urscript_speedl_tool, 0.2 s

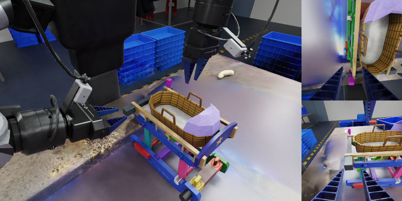R -86 336 385, 72 24 65, 66 4 -75, 40. L 124 275 471, -10 99 -13, -70 -16 -69, 44. Camera 550, 0 60 80, 100 0 0

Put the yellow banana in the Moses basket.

speedl(in_tool([0.000, 0.000, 0.000, 0.00, 0.00, 0.00]), a=5) # right
rq_move(155) # right
speedl(in_tool([-0.059, -0.248, 0.045, 0.21, 0.24, -0.50]), a=5) # left
rq_move(117) # left
